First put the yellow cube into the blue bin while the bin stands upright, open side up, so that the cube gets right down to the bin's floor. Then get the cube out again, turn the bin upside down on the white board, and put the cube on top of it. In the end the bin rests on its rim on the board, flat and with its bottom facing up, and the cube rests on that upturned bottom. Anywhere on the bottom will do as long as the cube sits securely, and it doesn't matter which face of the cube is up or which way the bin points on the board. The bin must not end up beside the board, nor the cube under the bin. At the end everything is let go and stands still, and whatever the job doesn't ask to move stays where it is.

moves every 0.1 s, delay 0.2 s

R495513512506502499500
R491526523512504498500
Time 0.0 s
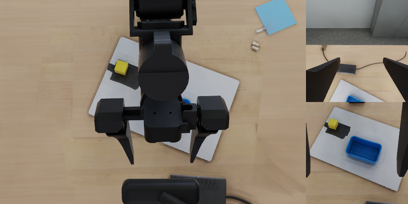C579 R499660260502561421400501498086

R486539535518506497491
R484545542520507497491
R483549545522507496492
R483549546522507496500
R483548546522507496491
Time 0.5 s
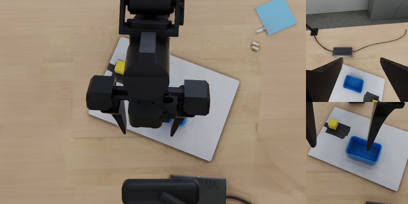C579 R493676275498579439400503508074

R483549546523507497500
R483549545523508497490
R483549546522508496500
R484546544521507496491
R485544542521506496500
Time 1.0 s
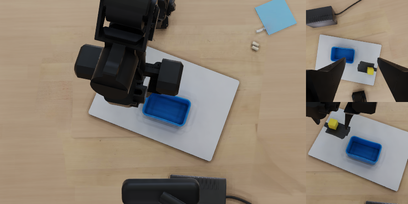C579 R484699298498597474403504523059

R489533532516505498495
R492525523512504498500
R496512511505501499500
R498504504
hold
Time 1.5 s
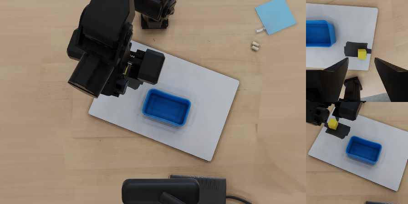C579 R478715314501600501405500532052

hold
hold
R501511503
R502523506500501500500
R502529506500501500496
R501528503
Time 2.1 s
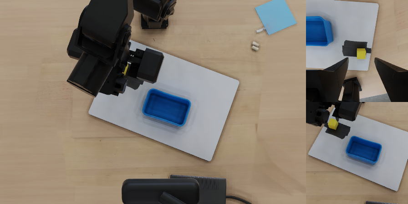C579 R478719316501600502405500532052

R500524501500500500493
R500520501
R500511500500500500469
R500505501501500500473
R500502500500500500486
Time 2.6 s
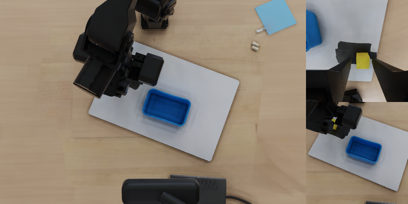C579 R478731317501600502405500533035

R501501500500500500495
R501501501500500500494
R500501501501500500494
R500501501501501500504
hold
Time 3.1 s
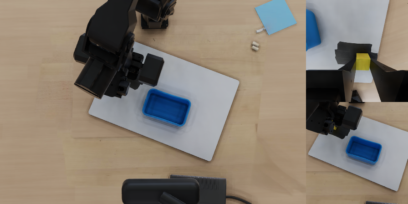C579 R478731317501600502405500532021

hold
hold
R501485501500500500506
R501469501
R512465488
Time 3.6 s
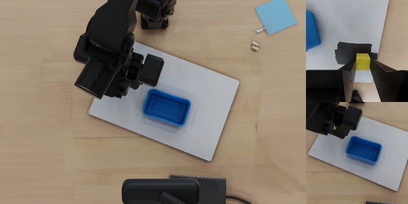C579 R478730317500600502406500533021

R523471477
R534486466500500500500
R539498463
R540504462500499499500
R538503463
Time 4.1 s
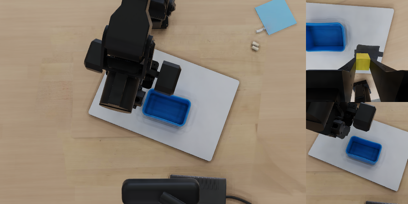C579 R488719307500600503405499532021

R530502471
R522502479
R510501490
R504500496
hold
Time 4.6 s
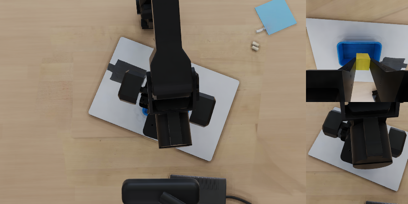C579 R503720293500600502405499532021

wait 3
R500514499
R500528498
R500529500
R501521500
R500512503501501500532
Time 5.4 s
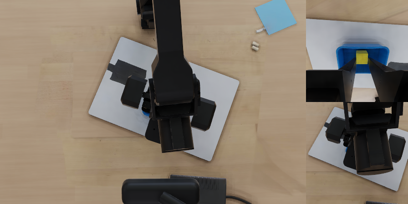C579 R504726292500600501405499532016

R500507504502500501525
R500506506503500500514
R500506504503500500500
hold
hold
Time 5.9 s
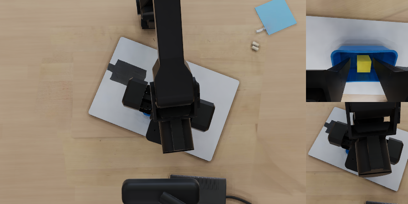C579 R504731292499600503405498532043

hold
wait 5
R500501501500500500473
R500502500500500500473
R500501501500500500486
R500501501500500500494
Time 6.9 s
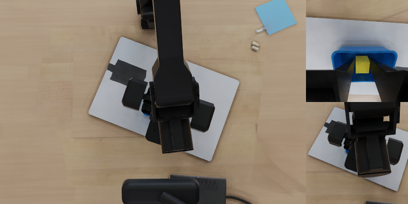C579 R504731292500600502405499532029

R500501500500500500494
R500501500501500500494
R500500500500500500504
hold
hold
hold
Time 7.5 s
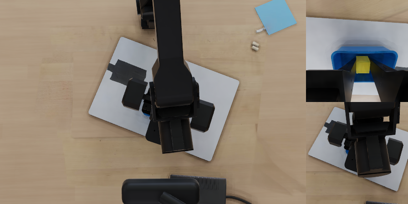C579 R504731292500600502405499532021

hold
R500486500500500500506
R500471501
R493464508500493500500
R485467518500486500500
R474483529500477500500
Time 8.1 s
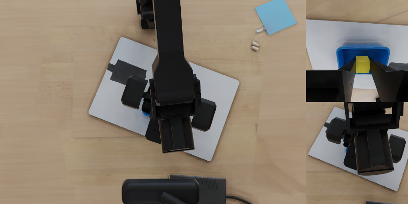C579 R503724293500600502405499531021

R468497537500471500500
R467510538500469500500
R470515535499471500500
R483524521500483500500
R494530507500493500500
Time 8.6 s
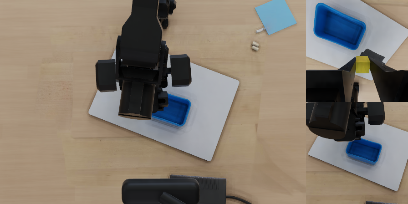C579 R489720308500600503401501489021

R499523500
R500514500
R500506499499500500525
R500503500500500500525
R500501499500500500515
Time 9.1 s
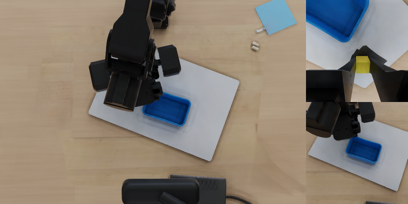C579 R486730312500600503402501478026

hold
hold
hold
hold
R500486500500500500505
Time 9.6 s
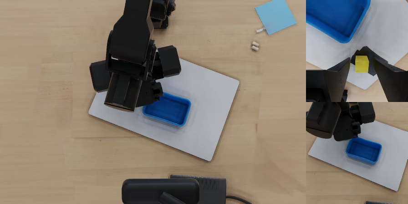C579 R486731312501600503402501478045

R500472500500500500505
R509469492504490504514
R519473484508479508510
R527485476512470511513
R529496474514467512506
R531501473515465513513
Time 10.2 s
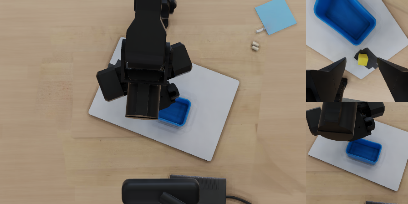C579 R491719307492599509408497460062

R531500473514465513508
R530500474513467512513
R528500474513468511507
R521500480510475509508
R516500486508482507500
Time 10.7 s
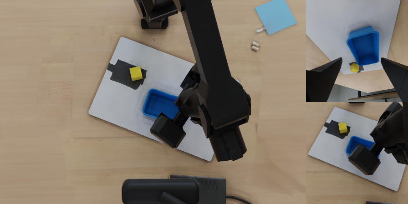C579 R507719293463591519448496415080

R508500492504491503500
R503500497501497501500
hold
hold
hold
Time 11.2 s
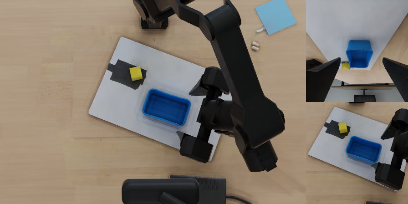C579 R512720288452586518468501405084

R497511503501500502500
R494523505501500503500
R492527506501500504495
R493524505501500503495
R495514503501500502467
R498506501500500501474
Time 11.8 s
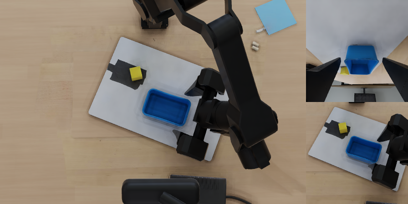C579 R510728290449584518468501405079

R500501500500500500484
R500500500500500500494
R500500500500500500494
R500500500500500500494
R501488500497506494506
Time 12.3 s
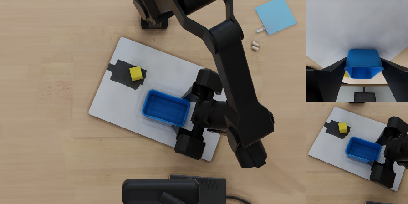C579 R509730290448583518468501405057

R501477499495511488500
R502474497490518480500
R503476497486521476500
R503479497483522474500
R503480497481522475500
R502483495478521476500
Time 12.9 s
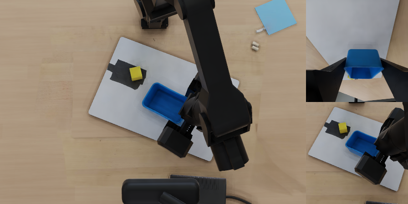C579 R510720290478596515445501417058

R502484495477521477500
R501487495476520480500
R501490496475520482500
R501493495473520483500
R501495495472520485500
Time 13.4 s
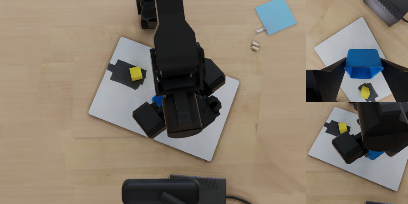C579 R511713288516596478418500443058

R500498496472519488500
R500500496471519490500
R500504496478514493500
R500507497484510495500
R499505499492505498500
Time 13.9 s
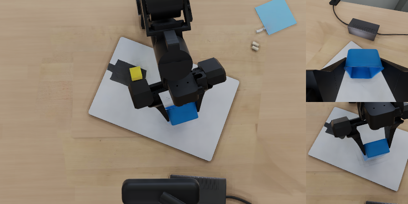C579 R511712287521572434405500470058

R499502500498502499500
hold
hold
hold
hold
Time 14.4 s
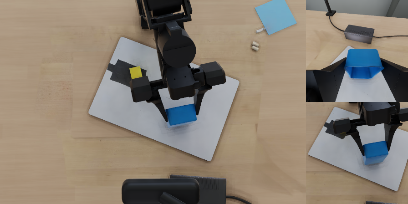C579 R511714286517561423402501479058

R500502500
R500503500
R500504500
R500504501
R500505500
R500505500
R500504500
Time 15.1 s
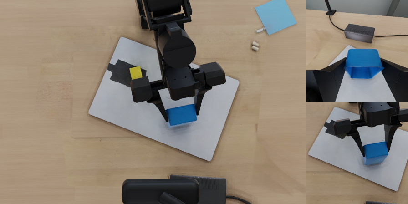C579 R511715286517561423402501479058

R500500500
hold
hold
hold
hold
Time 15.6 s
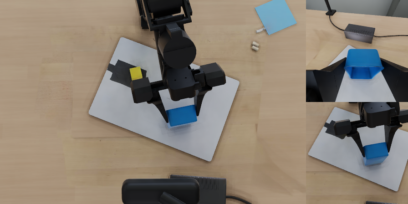C579 R511716285517561423402501479058

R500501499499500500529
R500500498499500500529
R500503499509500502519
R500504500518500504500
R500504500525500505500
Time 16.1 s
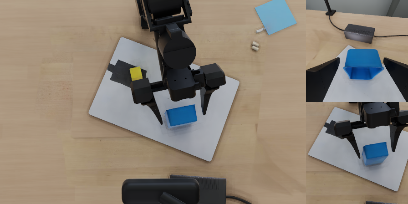C579 R511716285517562424402501479088

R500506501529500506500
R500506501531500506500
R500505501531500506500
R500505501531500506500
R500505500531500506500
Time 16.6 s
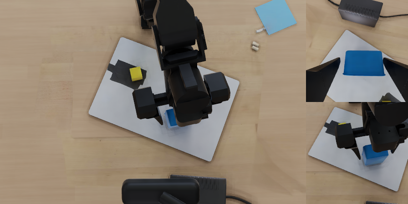C579 R511718286509591460402500479086

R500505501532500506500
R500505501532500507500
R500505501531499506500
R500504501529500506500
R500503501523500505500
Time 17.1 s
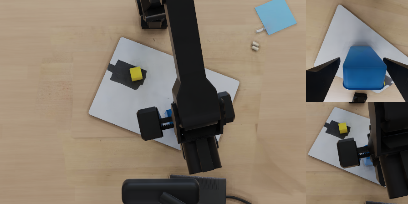C579 R511721286497599514402500479086

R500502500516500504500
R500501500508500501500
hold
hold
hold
